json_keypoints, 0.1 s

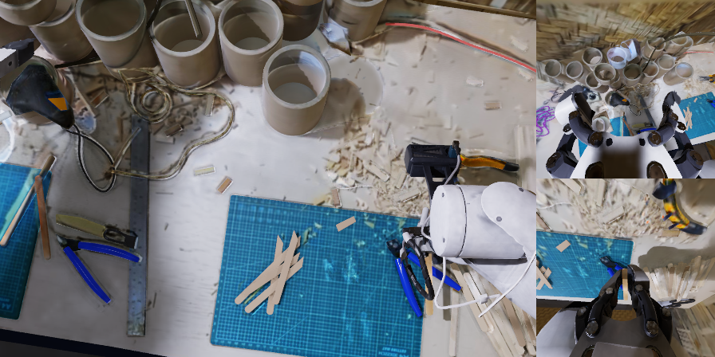R 328 -193 48, 2 0 -100, 10 -100 0, 8. L 458 346 369, 79 -22 -58, -26 -96 0, 120. Camera 217 25 952, 19 2 -98, 11 -99 0
{"right": {"points": [325.4, -192.9, 167.9, 326.3, -178.8, 47.9, 329.1, -207.1, 48.0]}, "left": {"points": [363.5, 371.5, 438.1, 439.7, 278.1, 369.0, 476.6, 413.3, 369.0]}}

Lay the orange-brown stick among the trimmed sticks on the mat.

{"right": {"points": [321.6, -156.2, 173.5, 323.1, -146.1, 53.5, 326.6, -165.8, 53.6]}}
